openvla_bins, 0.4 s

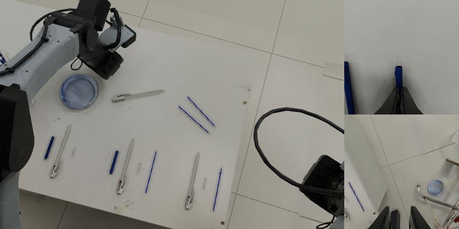R 256 120 576, 15 10 98, 81 56 -18, 20. L -158 -123 884, 16 15 98, 75 62 -21, 5. Camera 812, 0 -32 -95

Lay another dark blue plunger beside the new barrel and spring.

128 128 128 128 128 128 52 131 122 97 128 127 126 0
